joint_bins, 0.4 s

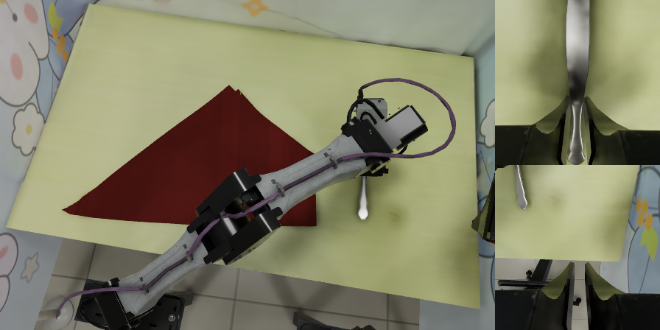R joints -33 82 86 -74 -13 -33, 247 -354 221, 40 2 -92, 5 -100 0, 12. L joints -49 148 132 -50 -9 -53, 380 -216 20, 38 -21 -90, 6 -97 25, 15. Camera 88 -3 802, 30 6 -95, 18 -98 0

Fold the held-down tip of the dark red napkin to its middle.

128 128 128 128 128 128 32 128 129 120 137 127 127 0
